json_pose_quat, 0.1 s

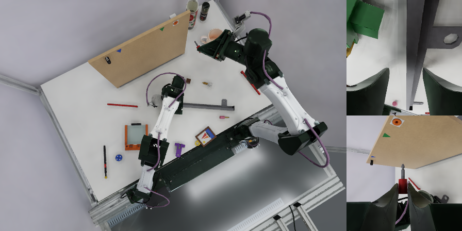R 403 -208 326, 87 42 -25, 0 -50 -87, 13. L 288 -57 17, -2 2 -100, 84 -54 -3, 55. Camera 166 55 958, 10 -6 -99, -49 -87 1
{"right": {"position": [0.403, -0.208, 0.326], "rotation": [0.430, -0.749, 0.253, -0.435], "gripper": 0.013}, "left": {"position": [0.288, -0.057, 0.017], "rotation": [0.015, -0.878, -0.479, 0.006], "gripper": 0.055}}

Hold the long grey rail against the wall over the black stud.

{"right": {"rotation": [0.430, -0.750, 0.253, -0.435], "gripper": 0.000}, "left": {"position": [0.291, -0.060, 0.021], "rotation": [0.003, -0.878, -0.478, 0.002], "gripper": 0.054}}
